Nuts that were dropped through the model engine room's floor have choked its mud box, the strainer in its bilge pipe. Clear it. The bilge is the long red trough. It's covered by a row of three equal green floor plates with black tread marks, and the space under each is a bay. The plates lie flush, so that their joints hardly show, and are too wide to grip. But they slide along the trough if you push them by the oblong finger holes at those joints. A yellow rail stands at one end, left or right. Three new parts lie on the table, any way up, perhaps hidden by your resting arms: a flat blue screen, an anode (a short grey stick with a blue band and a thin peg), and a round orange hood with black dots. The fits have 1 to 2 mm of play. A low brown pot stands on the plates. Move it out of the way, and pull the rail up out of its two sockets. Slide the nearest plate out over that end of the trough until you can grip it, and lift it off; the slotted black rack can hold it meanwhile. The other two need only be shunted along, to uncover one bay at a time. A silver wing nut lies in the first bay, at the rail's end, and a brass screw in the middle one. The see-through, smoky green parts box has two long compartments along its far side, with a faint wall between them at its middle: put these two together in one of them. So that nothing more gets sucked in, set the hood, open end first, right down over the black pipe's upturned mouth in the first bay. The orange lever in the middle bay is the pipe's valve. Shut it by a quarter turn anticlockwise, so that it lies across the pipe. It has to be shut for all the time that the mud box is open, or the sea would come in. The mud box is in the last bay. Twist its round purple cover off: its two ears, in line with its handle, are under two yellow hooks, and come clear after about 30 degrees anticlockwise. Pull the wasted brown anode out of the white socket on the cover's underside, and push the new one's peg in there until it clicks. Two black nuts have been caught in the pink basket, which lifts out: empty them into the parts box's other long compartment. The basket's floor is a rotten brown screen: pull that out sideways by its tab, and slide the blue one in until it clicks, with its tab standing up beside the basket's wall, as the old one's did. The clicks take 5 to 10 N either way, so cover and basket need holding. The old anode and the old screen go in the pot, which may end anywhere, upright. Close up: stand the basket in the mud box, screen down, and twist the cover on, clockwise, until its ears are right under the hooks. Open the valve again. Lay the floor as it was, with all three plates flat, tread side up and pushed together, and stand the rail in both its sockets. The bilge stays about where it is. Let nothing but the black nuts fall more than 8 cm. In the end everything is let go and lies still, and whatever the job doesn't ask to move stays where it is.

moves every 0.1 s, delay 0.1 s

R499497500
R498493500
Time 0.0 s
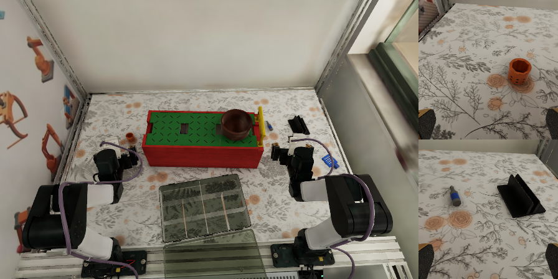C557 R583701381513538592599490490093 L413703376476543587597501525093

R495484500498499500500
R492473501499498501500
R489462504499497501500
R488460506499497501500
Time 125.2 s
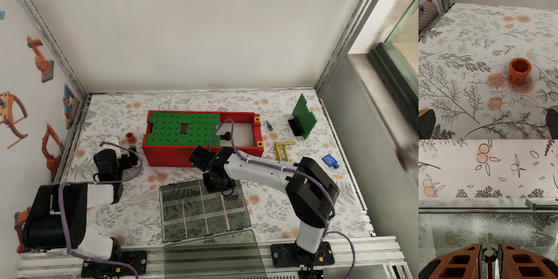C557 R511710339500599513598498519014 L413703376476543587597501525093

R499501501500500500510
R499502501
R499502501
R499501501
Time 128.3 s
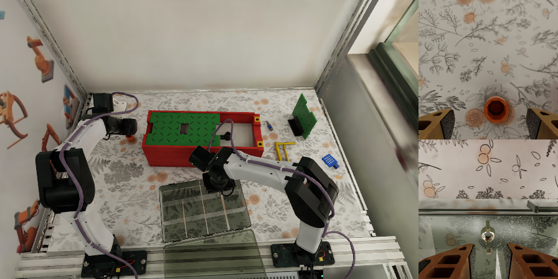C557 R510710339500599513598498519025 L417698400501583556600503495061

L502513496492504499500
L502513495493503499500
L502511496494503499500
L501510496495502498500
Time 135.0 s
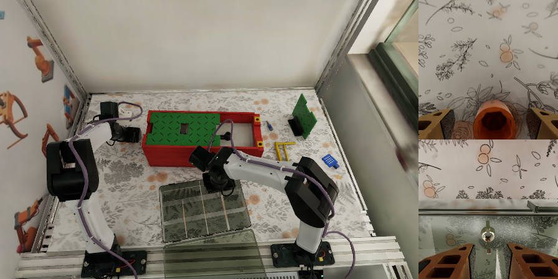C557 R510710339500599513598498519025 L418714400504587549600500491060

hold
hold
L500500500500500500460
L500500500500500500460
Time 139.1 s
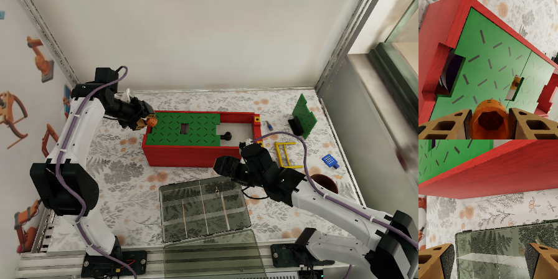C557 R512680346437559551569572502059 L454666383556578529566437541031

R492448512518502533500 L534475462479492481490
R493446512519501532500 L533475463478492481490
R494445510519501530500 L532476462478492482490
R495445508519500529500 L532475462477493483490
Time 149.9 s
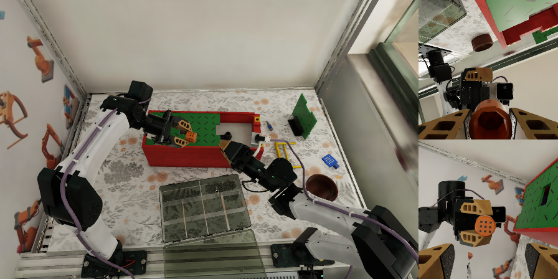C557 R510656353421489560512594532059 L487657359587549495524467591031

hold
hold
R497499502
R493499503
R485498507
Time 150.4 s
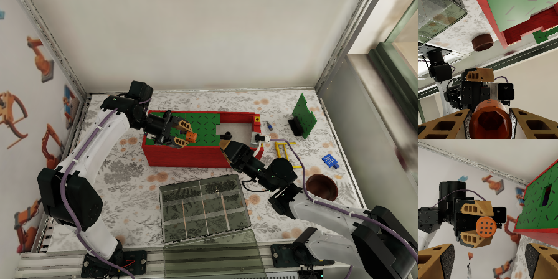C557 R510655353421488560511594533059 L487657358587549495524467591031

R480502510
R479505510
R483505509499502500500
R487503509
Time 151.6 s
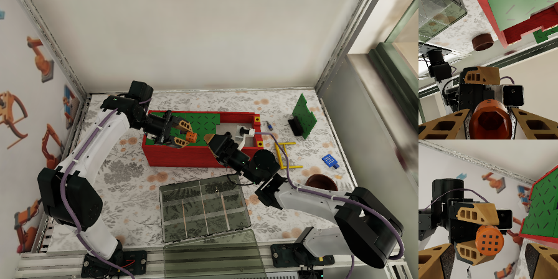C557 R499654357420490559511594532059 L488657358587549495524467591031

R498501502
R498501502
R498501502
R498501502
R498501502
R497501502
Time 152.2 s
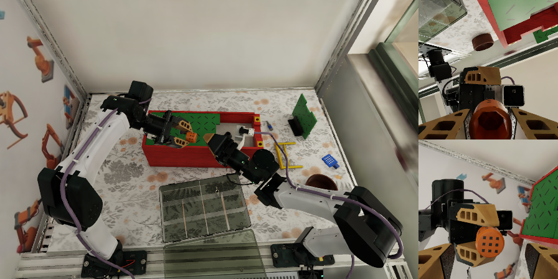C557 R499654358421489560511594532059 L488657358587549495524467591031

R498501502
hold
hold
hold
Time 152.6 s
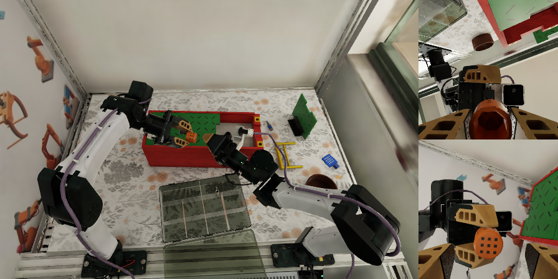C557 R498655358421489560511594532059 L488657358587549495524467591031

hold
hold
hold
hold
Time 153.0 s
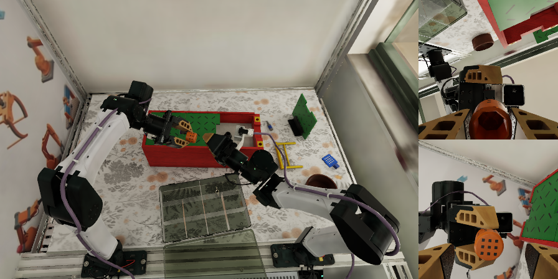C557 R498655358421488561511594533059 L488657358587549495524467591031

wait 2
R497500500
R495500500
R489500502
R487500503
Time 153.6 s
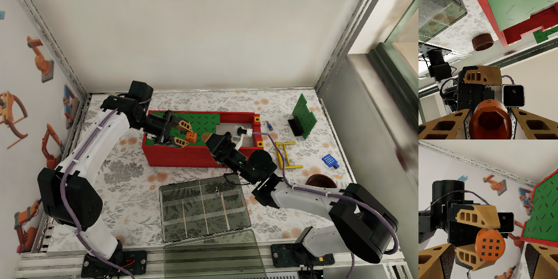C557 R497654358421488560511594533059 L488657358587549495524467591031

R489501503
R492501503
R494500503
R493500503
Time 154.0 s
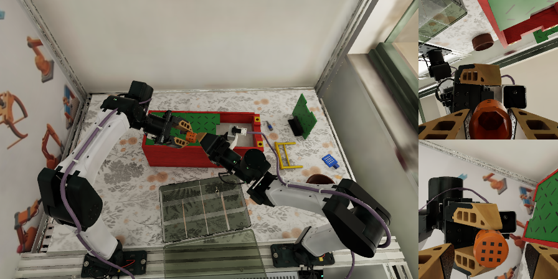C557 R493654359421488560511594533059 L488657358587549495524467591031

R492500502
R493501502
R494501502
R495500503
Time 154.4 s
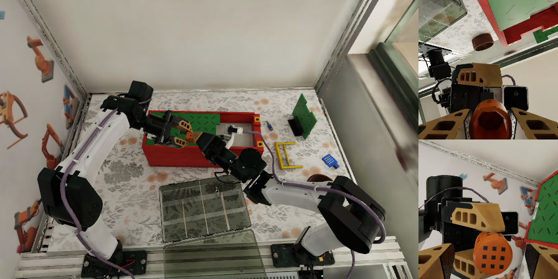C557 R490654359421488560511594533059 L488657358587549495524467591031

R497500502
R498501501
R500502500
R500502500
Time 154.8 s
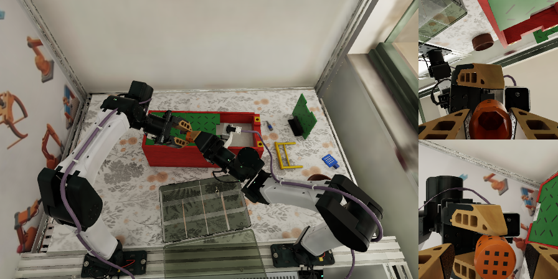C557 R489654360421488561511594533059 L488657358587549495524467591031

R500502500
R500502500
R500502500
R500502500
R500502500
R500502500
R500502500
R500502500
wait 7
R500502500499500500460
R500501500499500500460
R500501500499500500460
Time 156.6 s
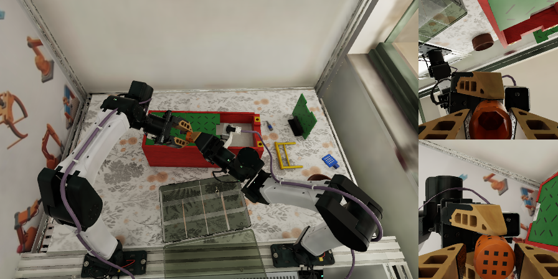C557 R489654360422488561511594533036 L488657358587549495524467591031

R499499499500499500469 L499502500
R499500499500499500469 L499502501
R499499499500499500469 L499502501
L500502501
R499500499 L500502501
L499502501
L499502500
L499502500
L500502501
L500502501
L499502501
L499502501
L500502500
L500502501
L499502501
L499502500
L500502500
L500502501
L499502501500500500526
L499502500500500500526
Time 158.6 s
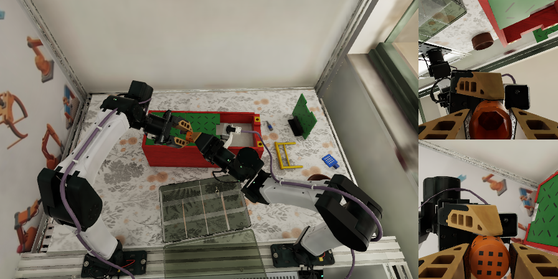C557 R489655360422488561512594533031 L488656358587549495524467591032

L499502500500500500522
L499502500
R501498500 L499502500
R501498500 L499502500
R501498500 L499502500
R501498500 L499502500
R501498500 L499502500
R501498500 L499502500
R501498500 L499502500
R501498500 L499502500
L500502500
R501498500 L500502500
L500502500
L499502500
L499502500
L500502500
L500502499
R504498499 L496502501
R508499498 L492502502
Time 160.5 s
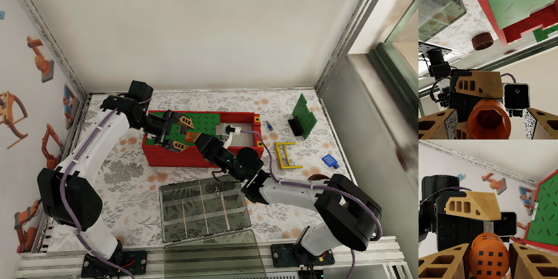C557 R489655360421489561512594532031 L488656358587549495524466591055

R513499496500500499490 L484502504
R518502496501500496490 L475502507500500501500
R521509499501501489490 L471501508504501501500
R520517502502502482490 L472503507507503502500
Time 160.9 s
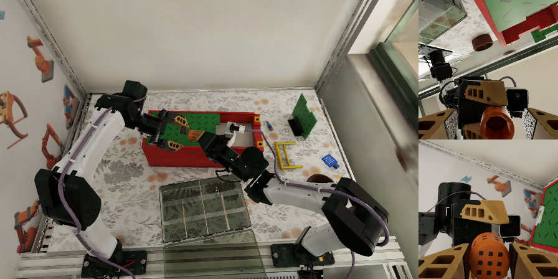C557 R493650360422486561511593536031 L481655360587549497524463590055

R515523504502502476490 L476508503511506503500
R511527505502502472490 L478510501515507505500
R508527508502502469490 L479510501518508506500
R508521510504501469490 L478510500521509508500
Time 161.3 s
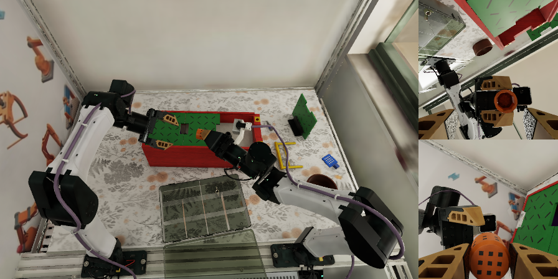C557 R498653362422499563531587539031 L475655360586551500529450582055

R509517510505500470490 L476510499523509510500
R510517509505499470490 L475508497524509510500
R510519508504498469490 L475509496524510511500
R511518508504497469490 L475510495523510512500
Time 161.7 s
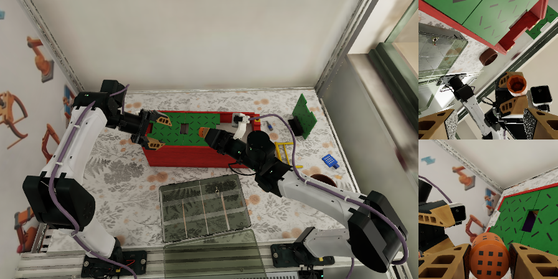C557 R500654365424512564549575544031 L469655360584555505538436567055

R513518508503495469490 L476512496522510512500
R513519508503494468490 L476513496520510513500
R512520507502493469490 L475512497521511513500
R511524506501492470490 L474512497521512514500
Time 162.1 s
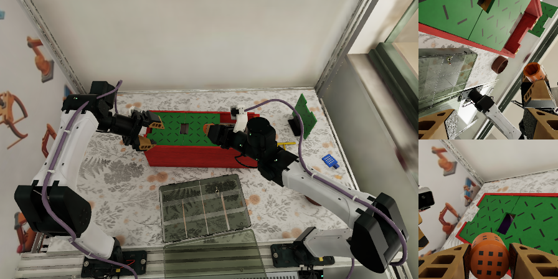C557 R504653369428528564567553552031 L463655359579561512551426543055

R511529507499491469490 L473512496521512514500
R512533508498491468490 L473512496521513515500
R512532507497489469490 L473512496521513516485
R512530506497488470490 L473512496521514516485
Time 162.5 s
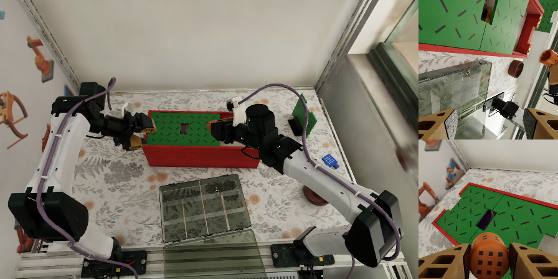C557 R506654373432541561574535558031 L457655359574565517561424522052

R513529506496487471490 L472512496520514517492
R513529505495486471490 L472512496519514517500
R514530505495484472490 L473512496518515517500
R515531504494483472490 L474512496516515517500
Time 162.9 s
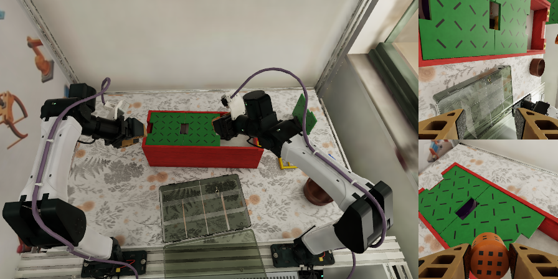C557 R509656377438556556573515566031 L450655358567570523573431497041

R515531503493482473490 L474512496516515517500
R514530501492482475490 L473511495516515518500
R514530500491480476490 L472510495516516518500
R516531499490479476490 L472510495515516519500
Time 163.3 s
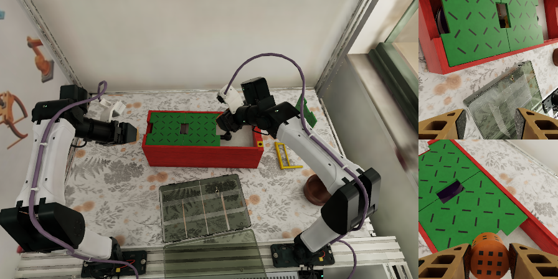C557 R512658382446570547563496578031 L443656357560575528580447472041

R516533499489478478490 L472511495514517519500
R516536497488478479490 L472511495514517519500
R516540495487478481490 L472510495513517520500
R514542494486479483490 L473510495512517519500
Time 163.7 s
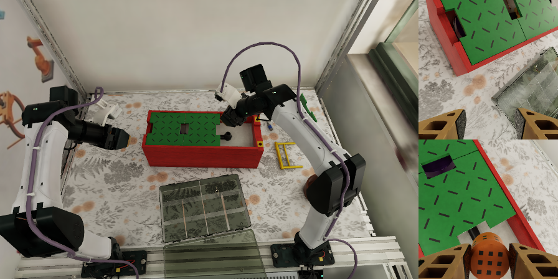C557 R516662387452580537546487588031 L436656356552579532581466452041

R511537491487484487490 L479510495507513515500
R509535489488487490490 L480510496506511514500
R507532487489490493490 L481509496505510514500
R506529490490492494490 L481508496505510513500
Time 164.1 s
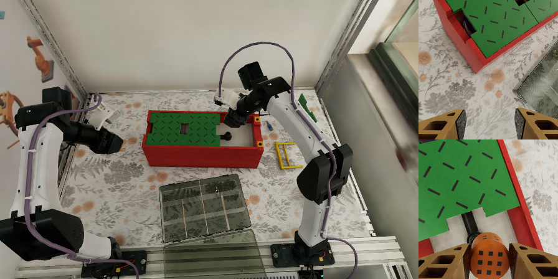C557 R518667388456585528534486593031 L432657355547582534577480440041

R505526492490495496490 L485508496502507510500
R504525492490497497490 L485508496501506509500
R503524492490498498490 L485507496501506510500
R503524491491498498490 L484507496502506510500
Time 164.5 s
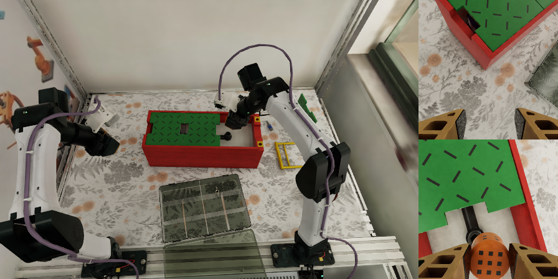C557 R518670388458587526529486595031 L429657355544583534573490432041

R503525491491498498490 L485506497502505510500
R503525491491499498490 L486506497501504509500
R503524491490499498490 L487506497501504508500
R502522492491499499490 L488506497500502507500
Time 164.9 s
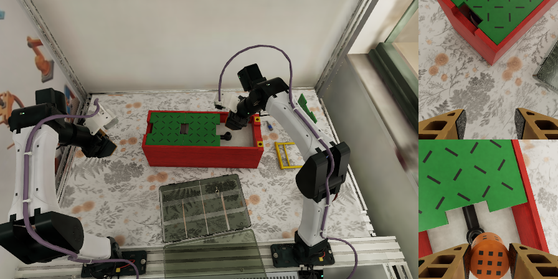C557 R519671387458587525528486595031 L427657354540585535568498427041

R502521492491499499490 L490506497499501505500
R502521493491499499490 L492506497498500504500
R502521493491499498490 L492506498497499503500
R502521493491499498490 L493507498497498503500
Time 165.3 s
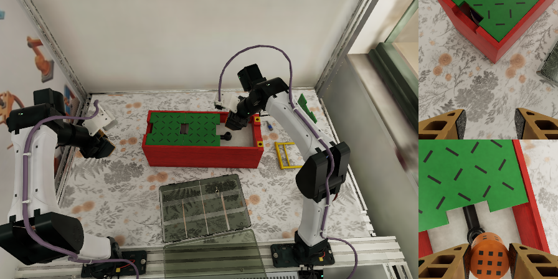C557 R519671387458587525528487595031 L426657354539585536567500426041

R502521493491500498490 L493507498497498503500
R502521493491500498490 L493507498497498503500
R502521493491500498490 L493507498497498503500
R502521493491500498490 L493507498497498503500
R502521493491500498490 L493507498497498503500
R502520492492500499490 L494506498497498502500
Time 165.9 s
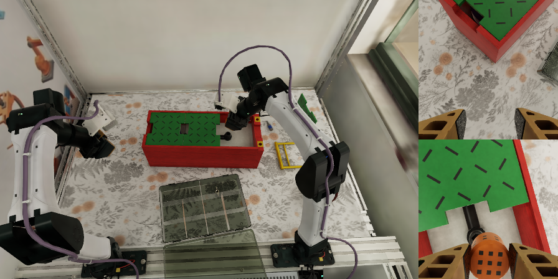C557 R518672387458588523528488595031 L425658354538585535567501426041

R503514492493500499490 L496504498498499502500
R503508493495500500490 L498503499
R502505495497500500490 L499503499
R501505495497500500490 L500502499
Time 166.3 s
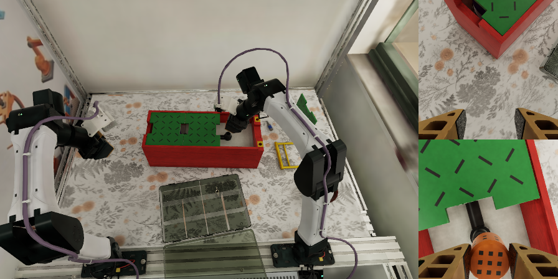C557 R519675387459589521528491596031 L424658354537586535568501426041

R501505495497500500490 L500502499
R501505495497500500490
R501505495497500500490
R501505495
R501505495
R502505496
R502503497
R501502498
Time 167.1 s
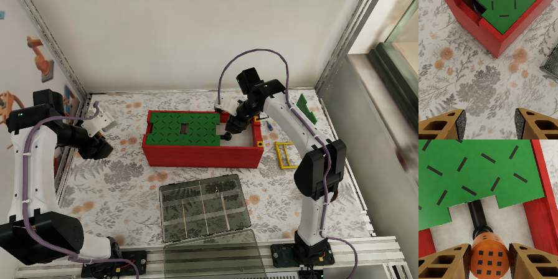C557 R519676386459589519528492596031 L424659354536586535568501427041

R501501498
R501501498
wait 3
R499504499498500499490
R499507500
R498509500497500499490
R497510501
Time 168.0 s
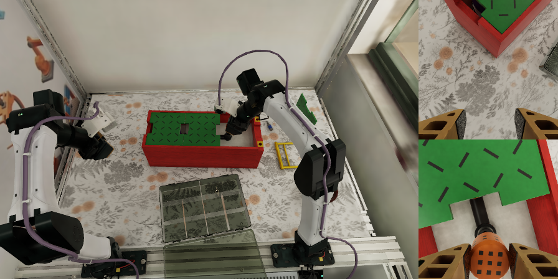C557 R519677385459590517528494596031 L424659353536587534568501427041

R497511501
R497510501498500499490
R497510502
R497507502
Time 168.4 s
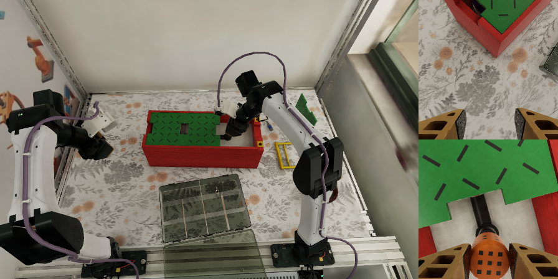C557 R519680385460591515528496596031 L424659353536587534568501427041

R497504502
R497502502
R497502503
R497502503
R497502503
R497502503
R497502503
R497501503
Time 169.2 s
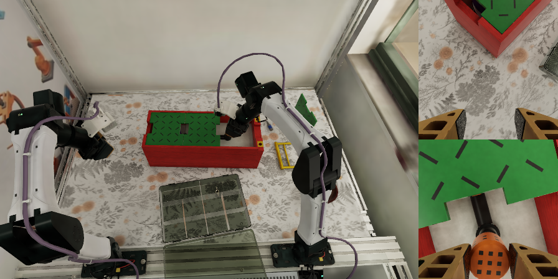C557 R519681385461591514528497596031 L424659353536587534568501427041

R497500503
R498499503
R498498503
R499498503
R499498503
R499498503
R498498503
R498498503
R499498503
R499498503
R499498503
R499498503
R499498503
R499498503
R499498503
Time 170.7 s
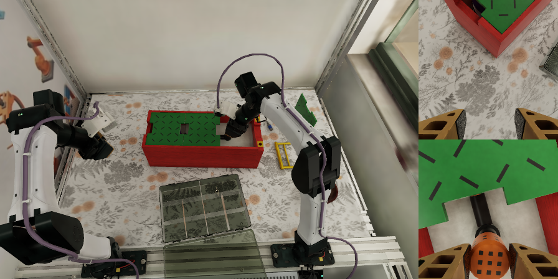C557 R519681385461591514528497596031 L424659353536587534568501427041

R499498502
R499499501
hold
hold
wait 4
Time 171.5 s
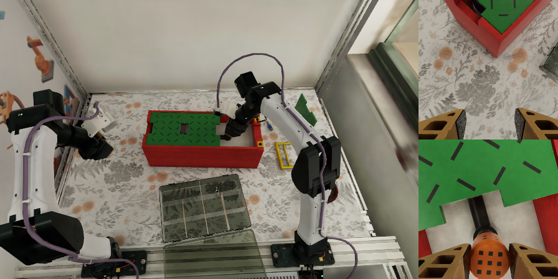C557 R519681386460591515528497596031 L424659353536587534568501427041

hold
hold
R499499499
R497499499499500500490
R498499499
R498499499
R498499499
R498499499
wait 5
R500498499
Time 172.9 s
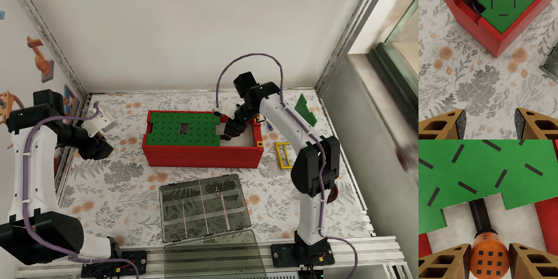C557 R518681386460591515528497596031 L424659353536587534568500427041

R501499499
R501500498
R501500498
R501500498
R501500498
R501501498
